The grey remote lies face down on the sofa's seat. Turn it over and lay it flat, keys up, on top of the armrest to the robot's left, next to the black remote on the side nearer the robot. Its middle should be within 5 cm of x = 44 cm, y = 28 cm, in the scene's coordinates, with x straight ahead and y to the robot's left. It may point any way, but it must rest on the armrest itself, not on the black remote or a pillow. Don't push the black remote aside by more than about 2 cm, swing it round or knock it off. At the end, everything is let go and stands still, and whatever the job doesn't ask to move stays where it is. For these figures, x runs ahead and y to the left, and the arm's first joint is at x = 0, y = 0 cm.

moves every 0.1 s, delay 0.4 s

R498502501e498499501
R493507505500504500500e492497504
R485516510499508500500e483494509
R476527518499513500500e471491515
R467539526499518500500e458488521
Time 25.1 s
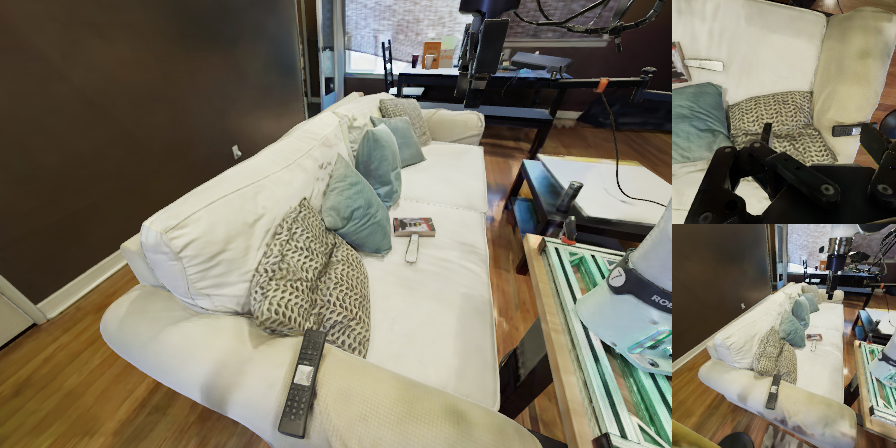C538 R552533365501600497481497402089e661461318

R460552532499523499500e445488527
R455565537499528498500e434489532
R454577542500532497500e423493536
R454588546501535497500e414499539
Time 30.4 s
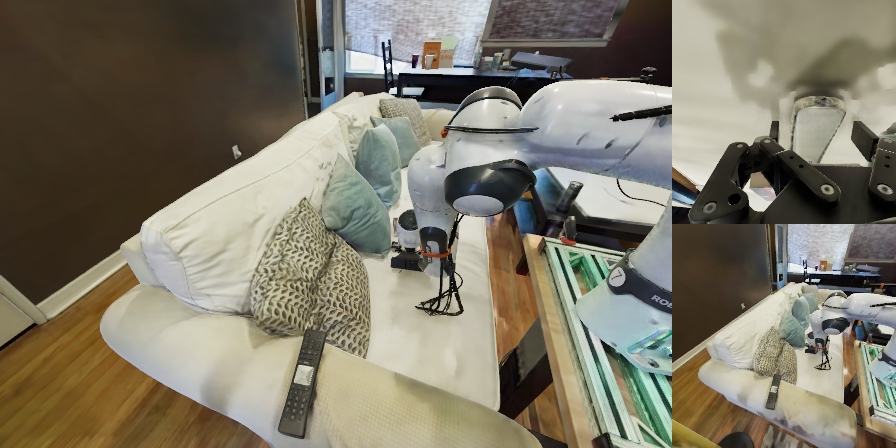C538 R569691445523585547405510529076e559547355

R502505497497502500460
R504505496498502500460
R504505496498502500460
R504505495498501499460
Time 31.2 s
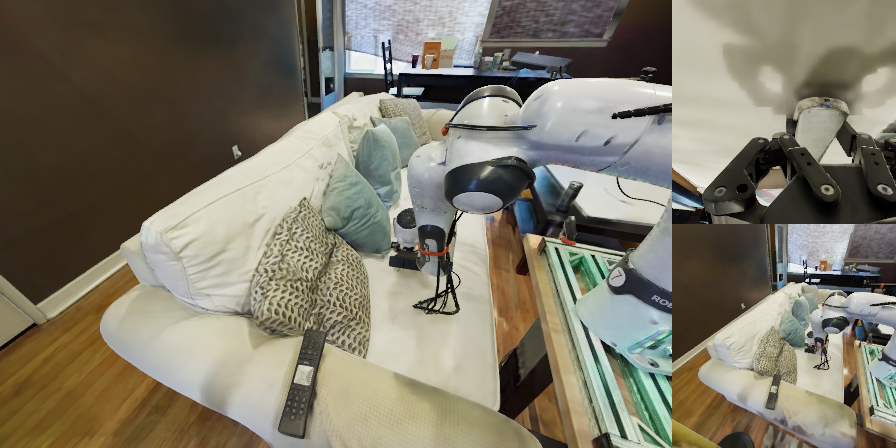C538 R569691446523586546405509530048e560545356

R503481491
R502458487
R502458487
R501462488
R501472489
R503481490
R505488492
R505493496
R504496500
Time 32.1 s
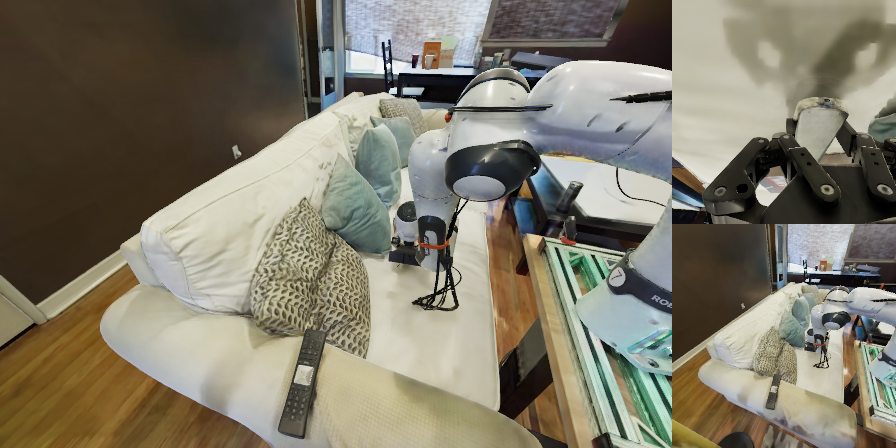C538 R568685444523586545406509532048e559539356

R502499504
R500500505
R499501504
R498502503
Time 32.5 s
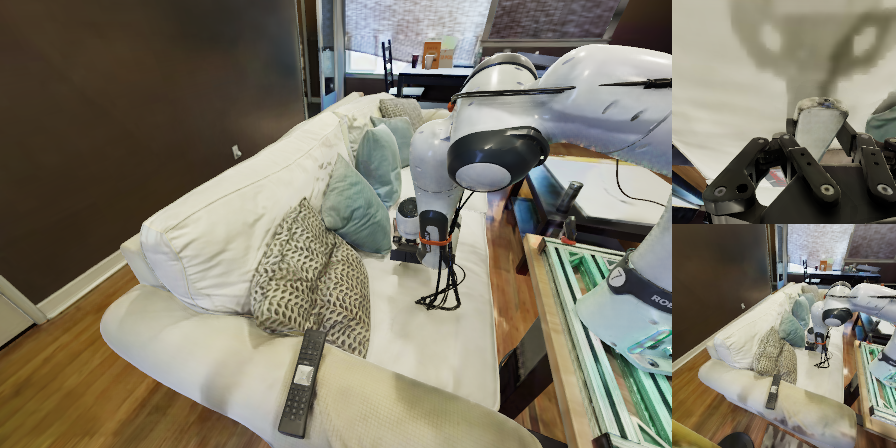C538 R569681441524587544405511531048e559535354

R498502502
R498502502
R498502502
R498502502
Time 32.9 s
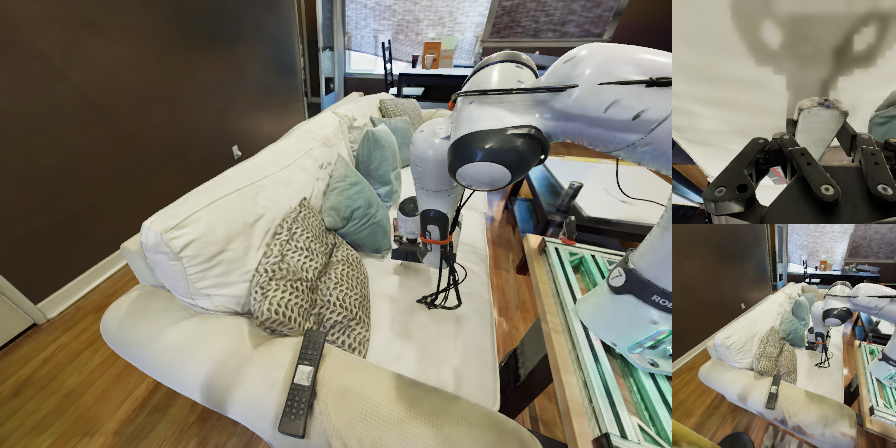C538 R569680442525586544406511531048e559534354

R499502502
R500502502
R500503501
R501503501
R501502501
R501502501
hold
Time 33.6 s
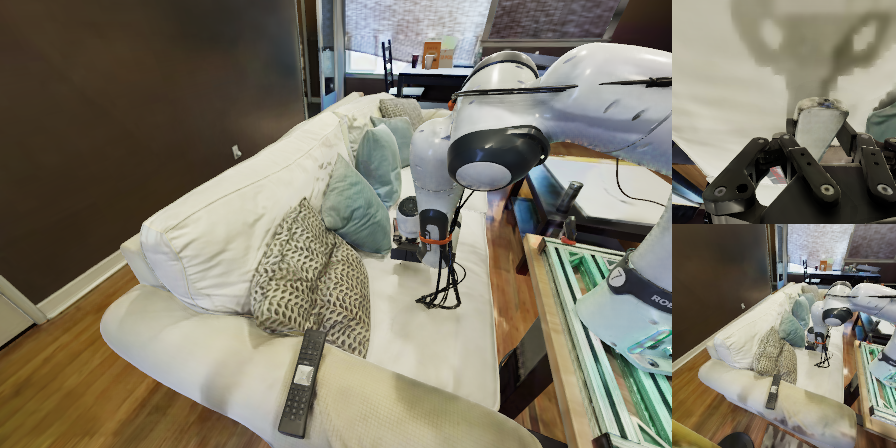C538 R569680442524586544405511531048e559534354

hold
hold
hold
hold
R497477495497501501490
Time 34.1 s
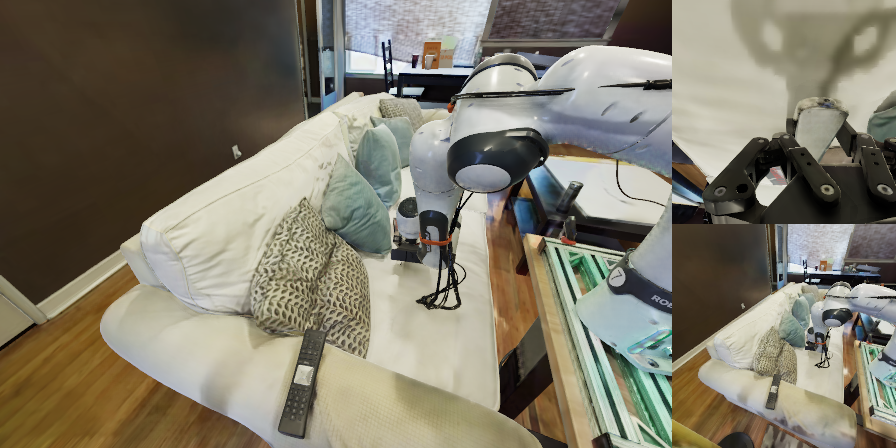C538 R569681442525586544405511530048e559534354

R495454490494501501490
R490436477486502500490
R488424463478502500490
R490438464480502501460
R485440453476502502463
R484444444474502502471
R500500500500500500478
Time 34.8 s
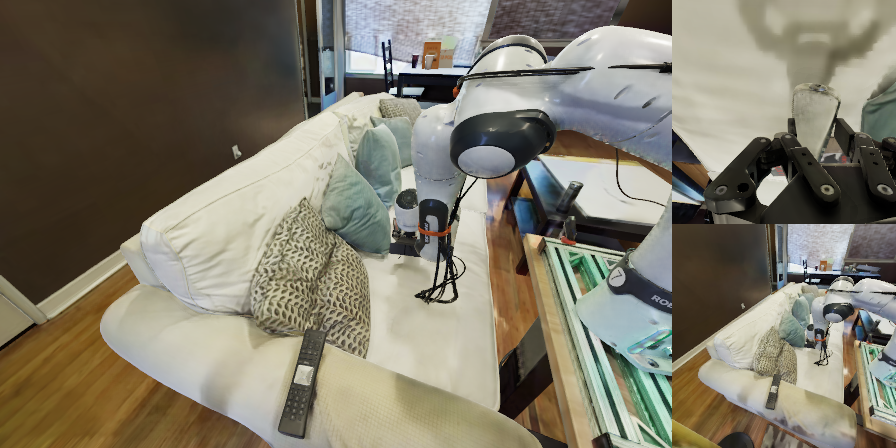C538 R567673442526587541406513531041e560526355

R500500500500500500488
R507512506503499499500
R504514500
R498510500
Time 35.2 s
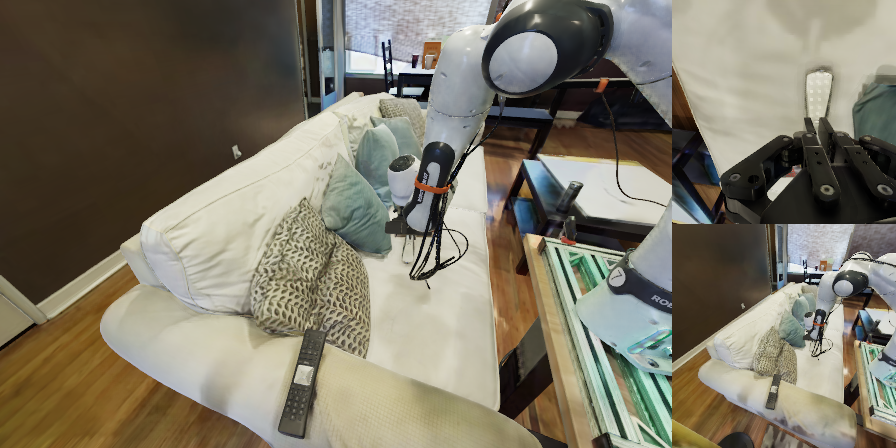C538 R563658434527593523407519532007e569505360

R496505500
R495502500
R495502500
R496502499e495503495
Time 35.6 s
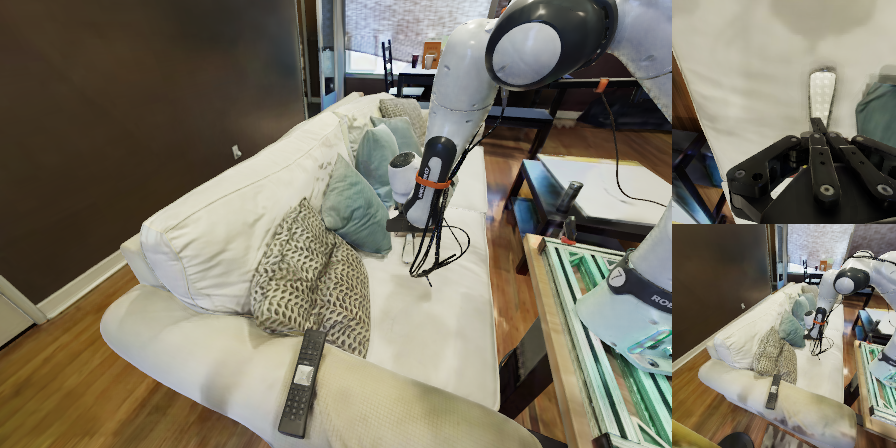C538 R565658435529593522408521532000e570504361

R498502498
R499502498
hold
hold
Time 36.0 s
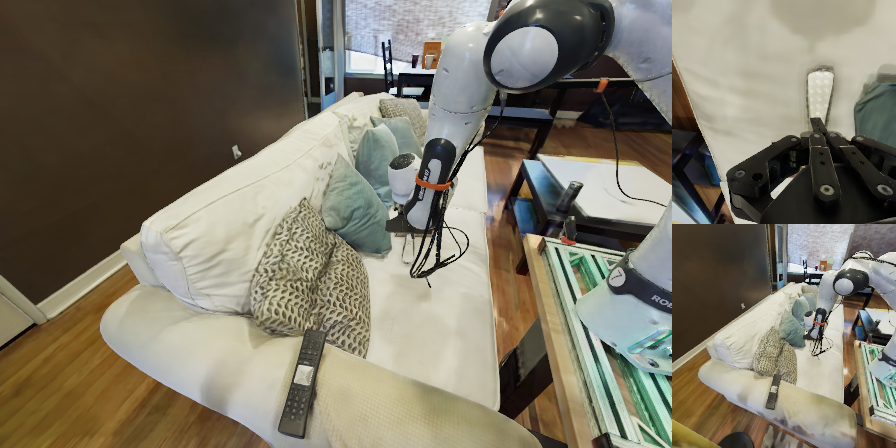C538 R564659435528593523407520532000e570504361

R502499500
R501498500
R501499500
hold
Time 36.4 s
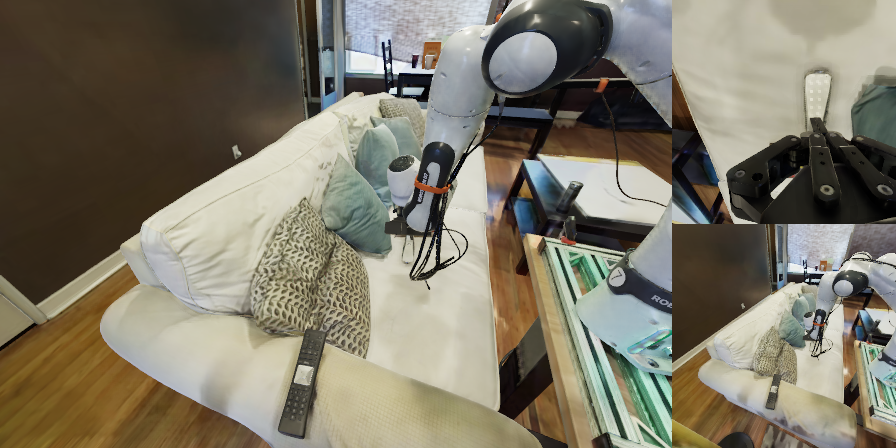C538 R564660435528593524407519532000e569505360

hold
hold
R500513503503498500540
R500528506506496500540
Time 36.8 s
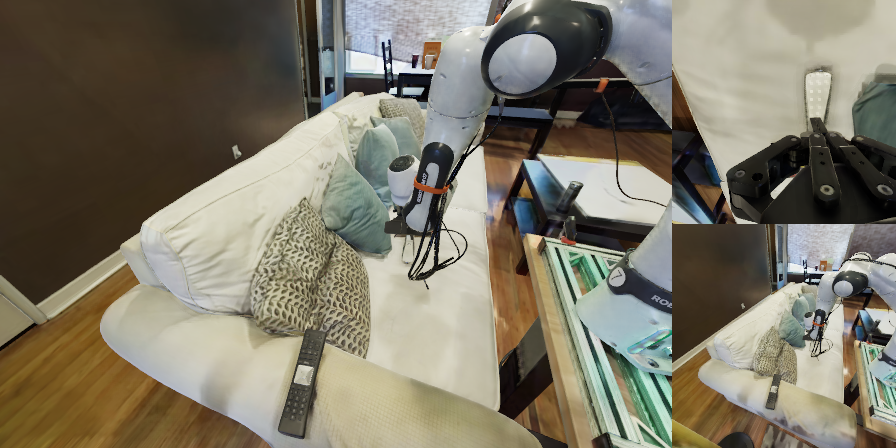C538 R564659435528593524408519533000e569506360

R501540509510495501540
R502549511512494501540
R501552514513495501540
R499551516514495501540
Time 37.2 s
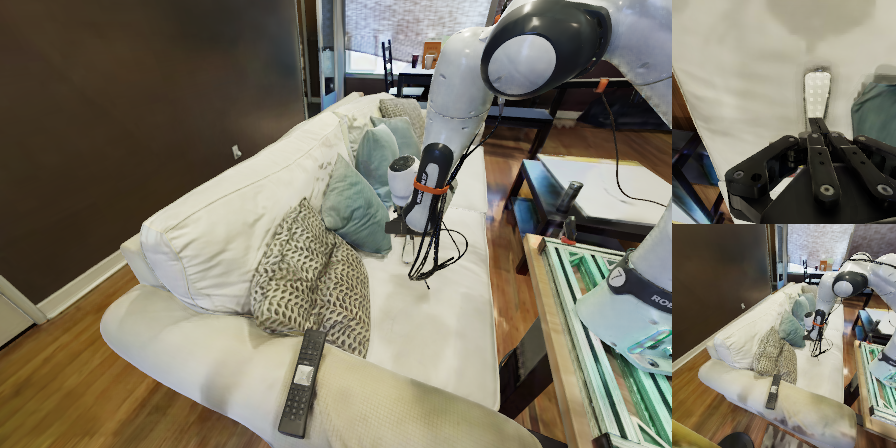C538 R564660435527593525407518531008e568507360

R498548517514495501535
R497546517513496501526
R497543516509497501517
R497541514506499501508
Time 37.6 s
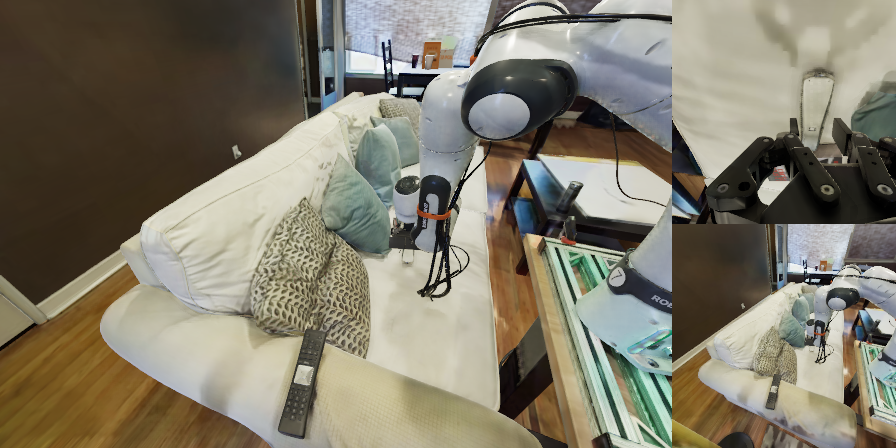C538 R565671437524590536405514526045e562520357

R498538514503500502500
R498535513502502502500
R498531511501502502500
R499528509500502502500
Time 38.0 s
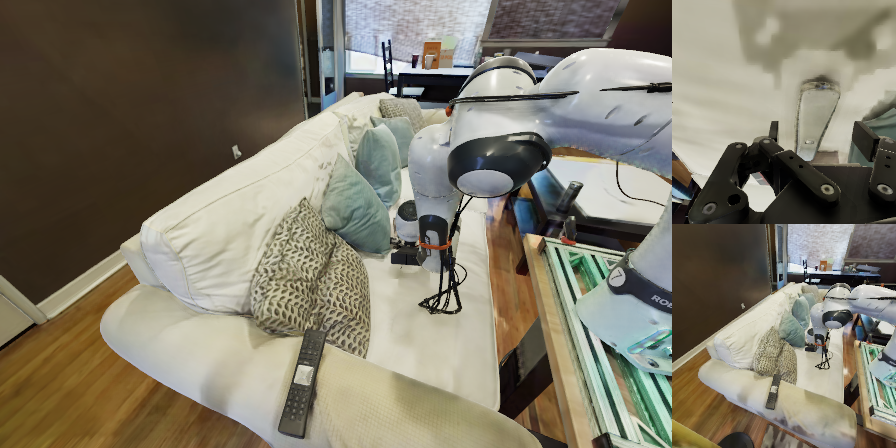C538 R566683440521586546403512522077e558537352

R499522507500503502500
R499517504500503502500
R499513502500503502500
R499512500499503502500
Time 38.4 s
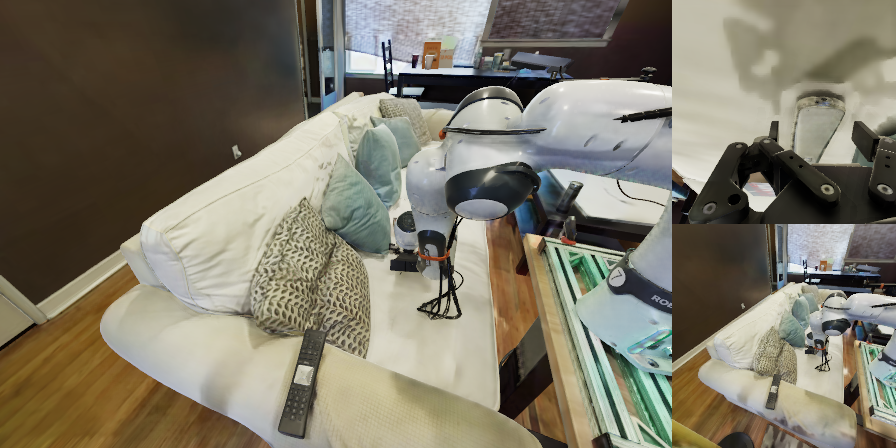C538 R566691443521585548403512521076e558546352

R500512499499503502460
R501511498499503502460
R502512498499504501460
R506514495498504500460
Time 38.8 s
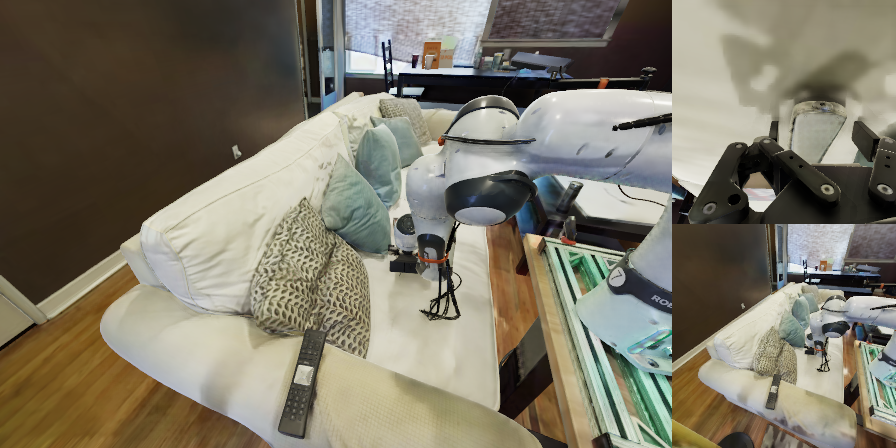C538 R566693445520585549403511521077e559550353

R508515494498504500460
R509515493498504500460
R509515493497504499460
R509515493497503499460
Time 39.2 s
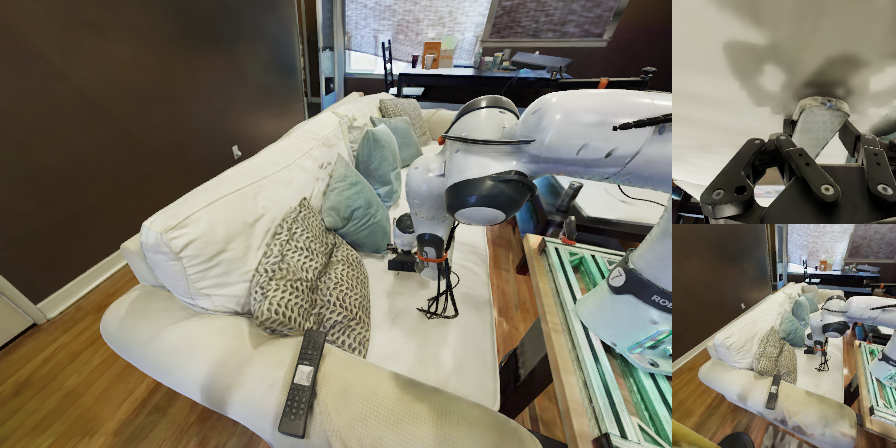C538 R563692446518585550402509520052e559550353

R509515493497503499490
R509515493497503499490
R509515493497503499490
R509515493497503499490
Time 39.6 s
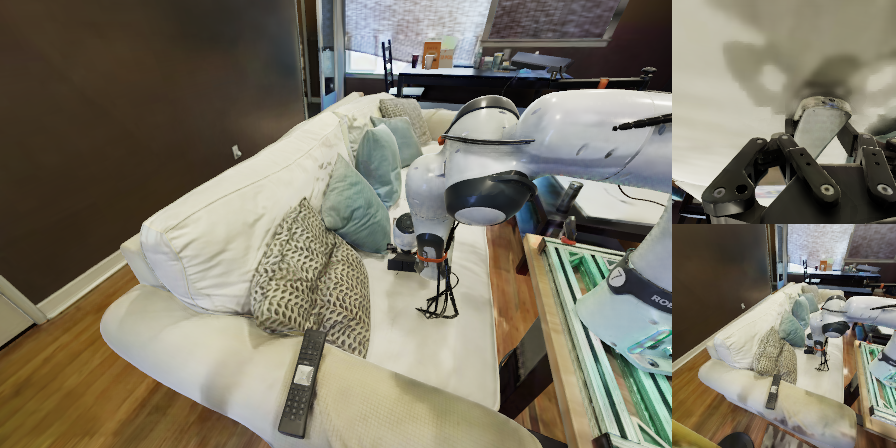C538 R563692446518585550403508521050e559549353

R508492488497503499490
R507468483497503499490
R507468483497503499490
R502470485497502499490
R497475488
R496482490
R498486492
R498488493
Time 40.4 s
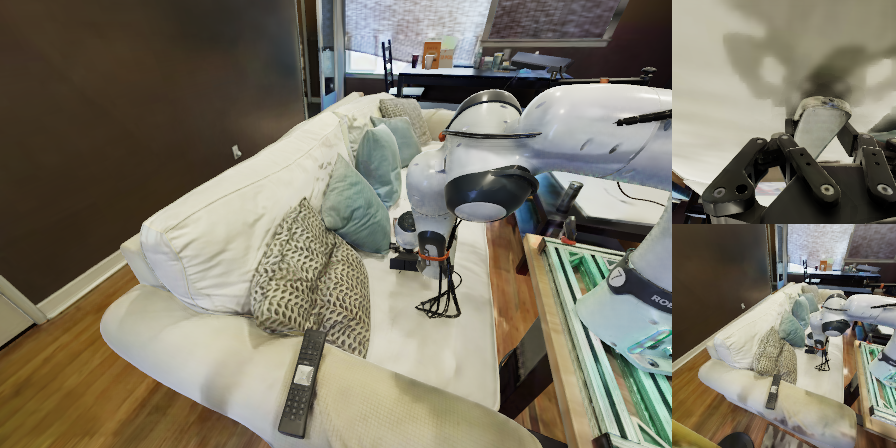C538 R566689445520585549403509523050e558547353

R497489494
R497491495
R497494497
R499498499
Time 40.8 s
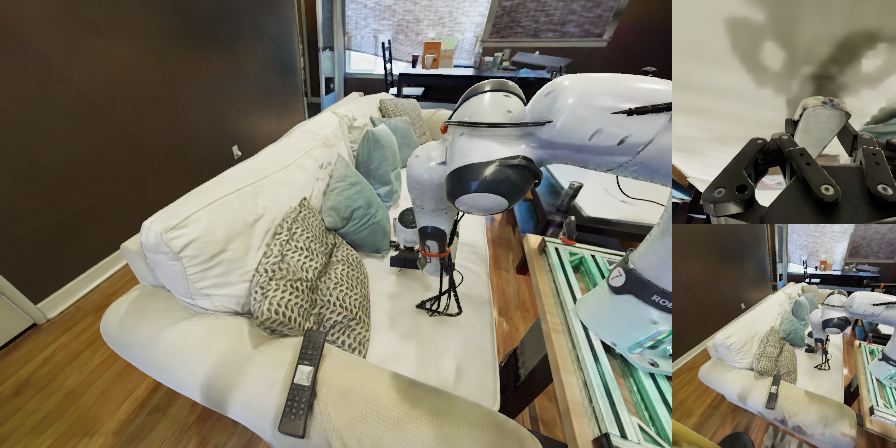C538 R566687443520585549403509524050e558544352

hold
R501503502
R501503502
R500503502
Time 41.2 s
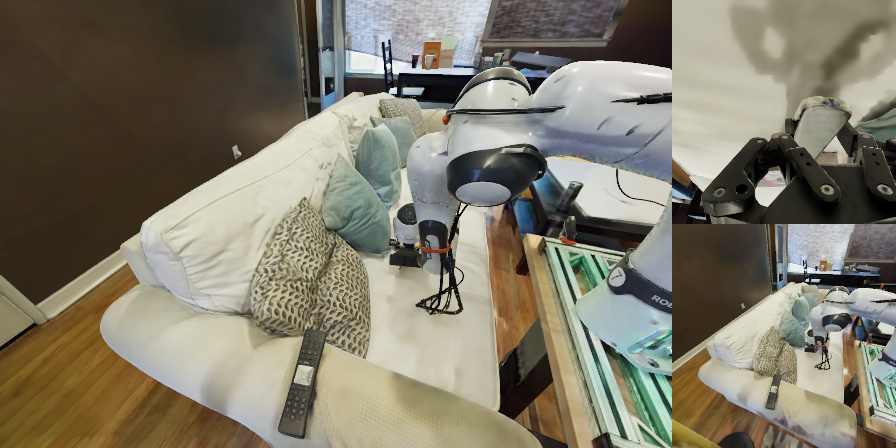C538 R565684442521586547403510524050e558539352

R500503503
R500503503
R500503503
R500503503
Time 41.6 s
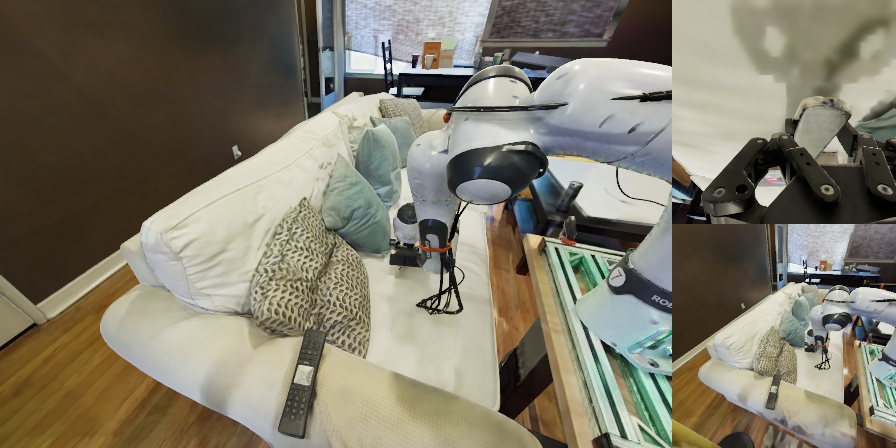C538 R565683441521586547403511524050e558539352

R499502503
R498502503
R498501503
R498500503
R499500502
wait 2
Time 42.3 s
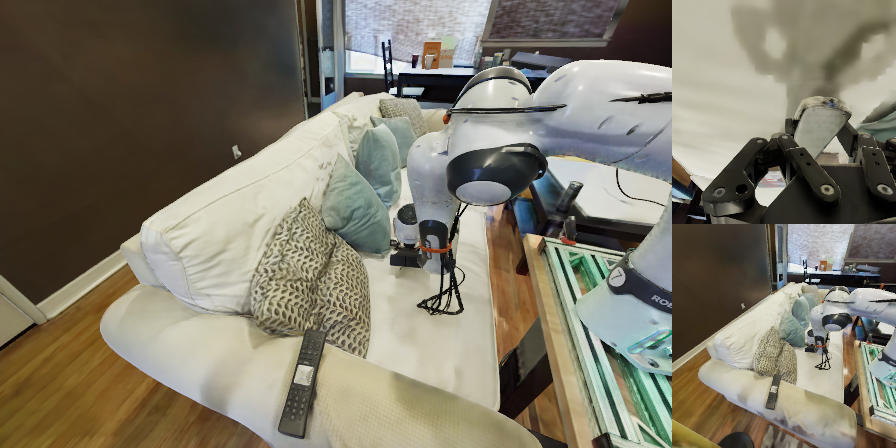C538 R566684441521586547403511523050e558539352

hold
hold
R500486496493501500490
R499472491484501500490
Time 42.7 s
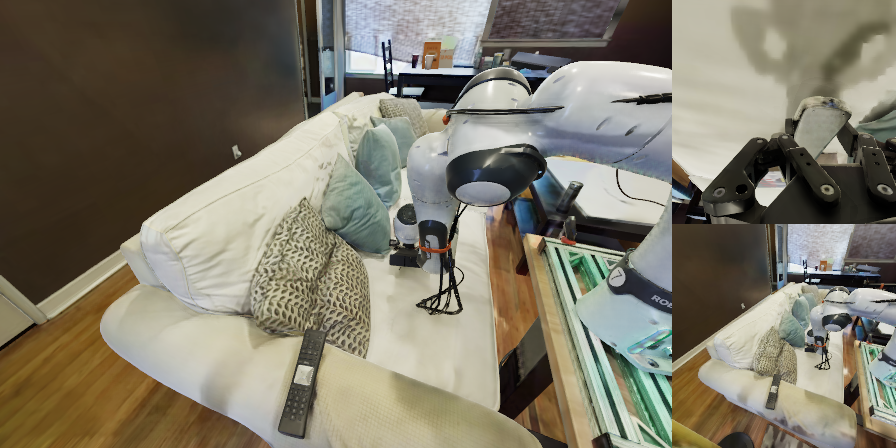C538 R565684442521586547403511523050e558539353

R495458479476502499490
R490444469471504500490
R483433456469504501490
R479429444469504501490
R485445449477502501490
R485450441478502500490
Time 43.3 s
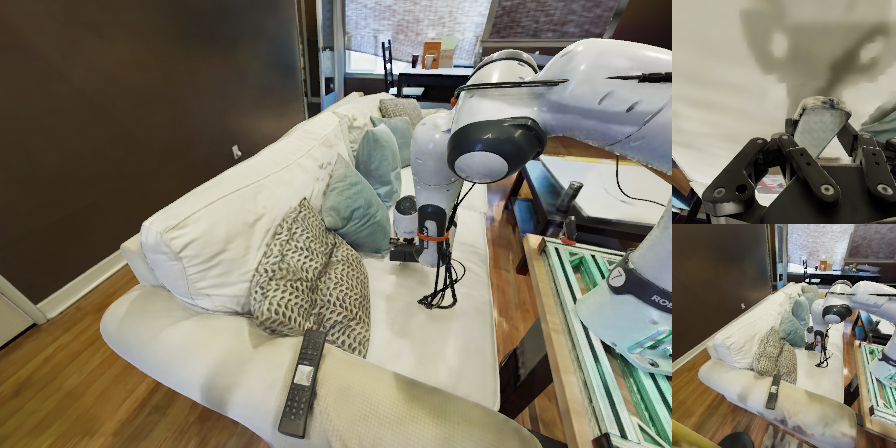C538 R565682441523590537404515523050e562531360

R486455435478502499490
R483456426475503499490
R479452424475504500490
R481454431478505501490
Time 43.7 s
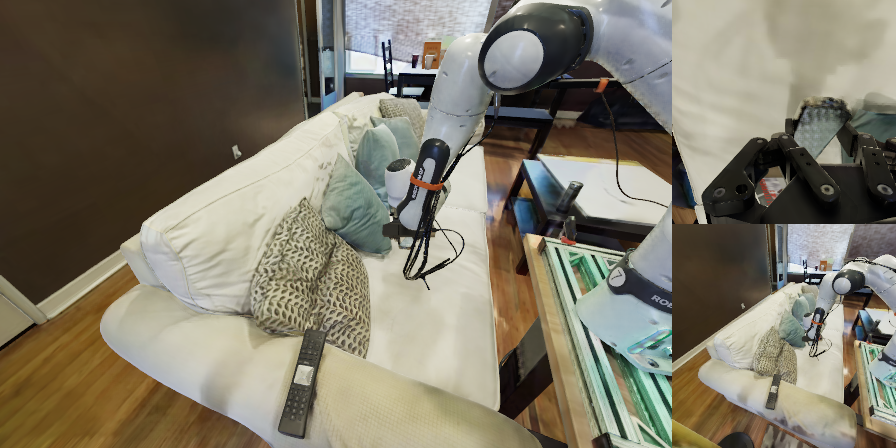C538 R559665432523597511405520524050e575507371

R484458438481504501490
R488463443483504501490
R495473456488503500490
R495475457488503500490
